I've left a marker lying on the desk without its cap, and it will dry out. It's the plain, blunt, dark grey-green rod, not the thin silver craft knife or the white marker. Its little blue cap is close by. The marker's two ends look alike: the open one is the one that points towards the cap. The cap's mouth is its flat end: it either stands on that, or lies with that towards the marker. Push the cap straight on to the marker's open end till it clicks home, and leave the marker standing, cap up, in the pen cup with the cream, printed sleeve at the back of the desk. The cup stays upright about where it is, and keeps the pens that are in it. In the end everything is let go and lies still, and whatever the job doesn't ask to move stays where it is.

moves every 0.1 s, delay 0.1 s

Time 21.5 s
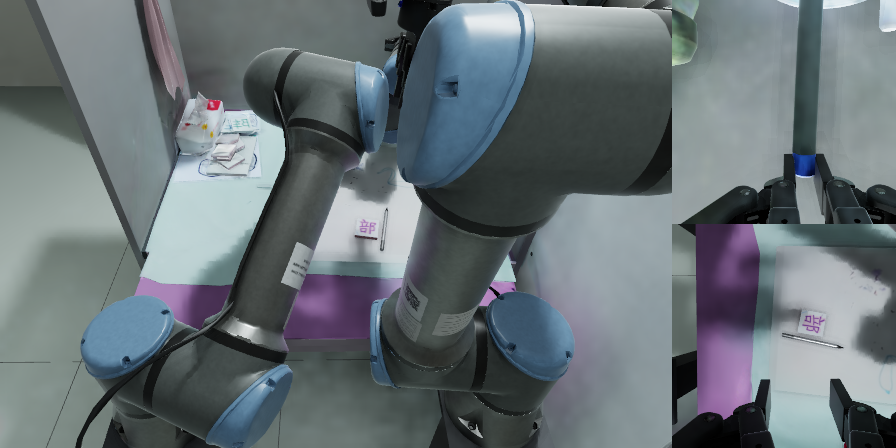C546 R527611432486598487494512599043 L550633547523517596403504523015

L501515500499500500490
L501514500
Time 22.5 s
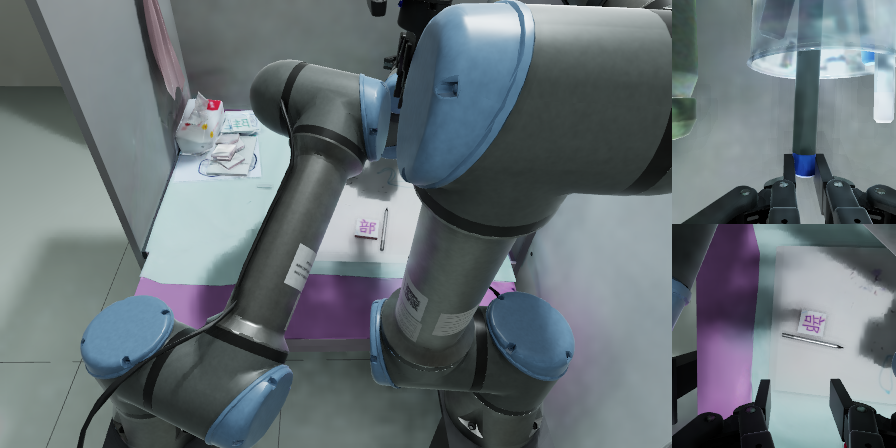C546 R527611432486598487494512599043 L551646548523519595403503523015

L501514500
L501515501
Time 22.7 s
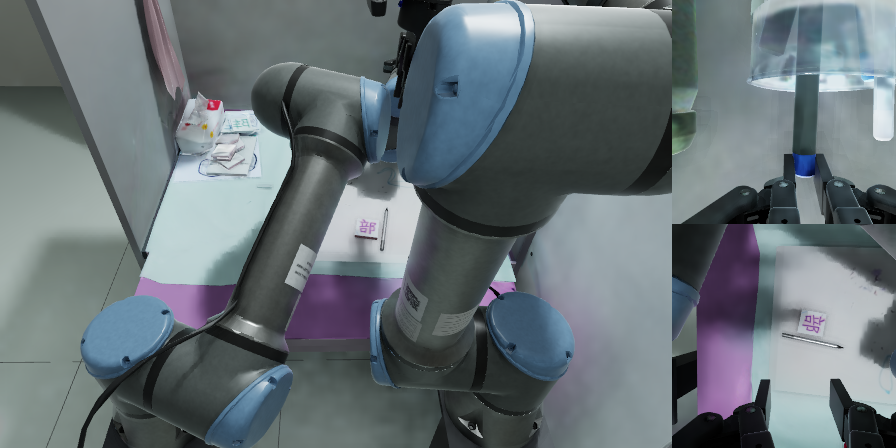C546 R527611432486598487494512599043 L551647548523520595403502523015

L500514501
L500513500
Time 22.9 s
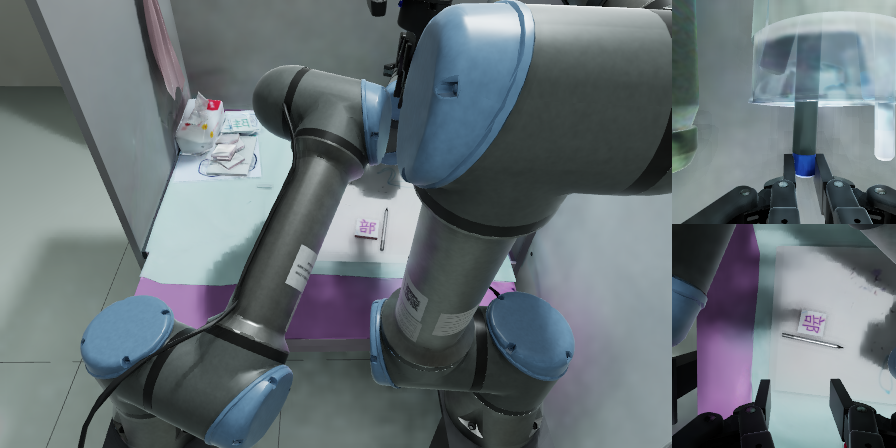C546 R527611432486598487494512599043 L551651548523520595403502523015

L500513500
L500514500
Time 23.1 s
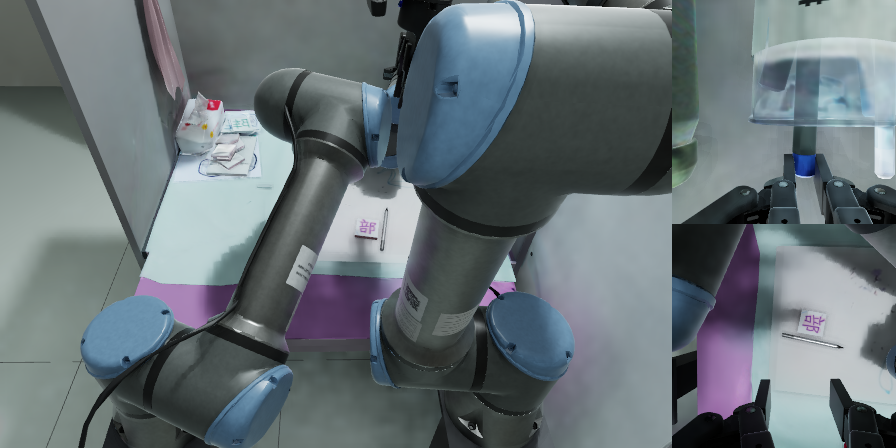C546 R527611432486598487494512599043 L551653548523520595403502523015

L500510501
L500507500
